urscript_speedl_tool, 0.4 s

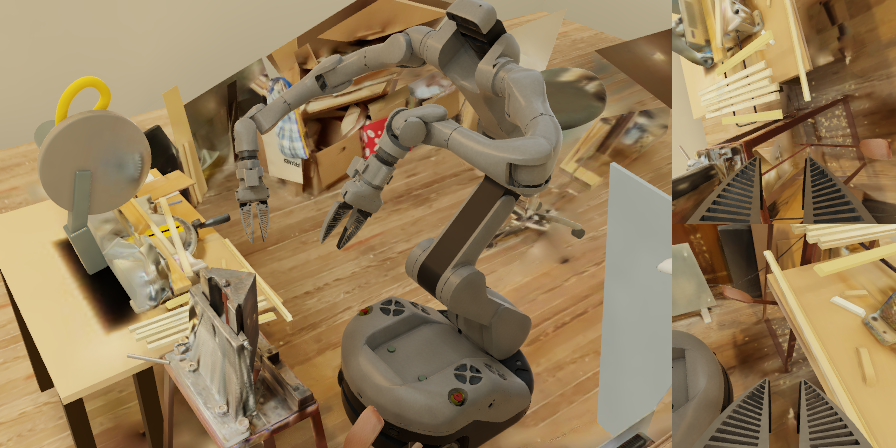R -239 1271 1781, 13 77 -63, -98 0 -20, 29. L -9 1031 1437, -51 84 -18, 80 54 25, 44. Base. Camera 1320, 0 56 83, 100 0 0

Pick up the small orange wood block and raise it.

speedl(in_tool([0.000, 0.000, 0.000, 0.00, 0.00, 0.00]), a=5) # right
rq_move(192) # right
speedl(in_tool([0.000, 0.000, 0.000, 0.00, 0.00, 0.00]), a=5) # left
rq_move(159) # left
set_base([0.048, -0.010, -0.009])
